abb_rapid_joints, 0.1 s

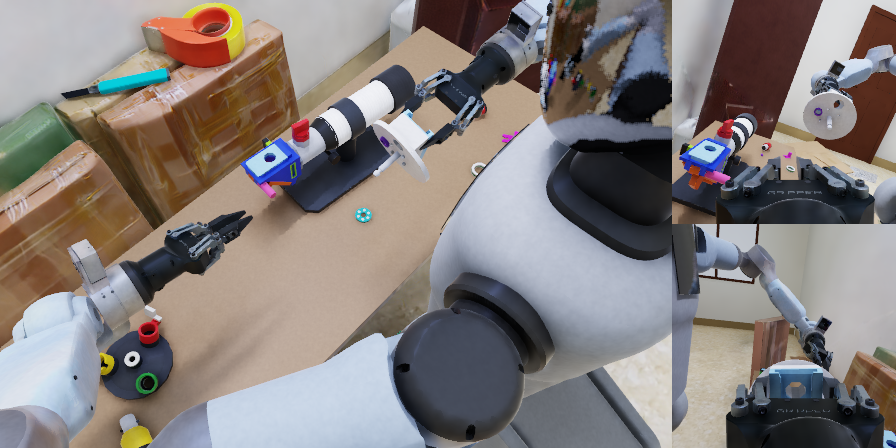R joints -54 -10 -8 122 67 34 -46, 276 -107 788, 9 99 -14, 99 -7 12, 56. L joints 143 27 -73 -85 -97 -20 74, 392 144 706, -8 -99 -11, -93 4 35, 19. Camera -15 357 1415, 36 -37 -86, -72 -70 0
T_ROB_R: MoveAbsJ [-53.9,-9.7,-8.3,122.3,67.4,33.9,-46.0], vmax, fine, tool0;
T_ROB_R: g_MoveTo 56.4;
T_ROB_L: MoveAbsJ [142.9,27.4,-73.3,-85.0,-96.7,-19.6,74.3], vmax, fine, tool0;
T_ROB_L: g_MoveTo 18.7;

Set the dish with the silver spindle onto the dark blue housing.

T_ROB_R: MoveAbsJ [-54.7,-3.4,-8.0,120.5,66.6,34.0,-46.0], vmax, fine, tool0;
T_ROB_R: g_MoveTo 15.4;
T_ROB_L: MoveAbsJ [141.8,28.0,-73.9,-84.7,-95.2,-20.7,74.5], vmax, fine, tool0;
T_ROB_L: g_MoveTo 18.5;
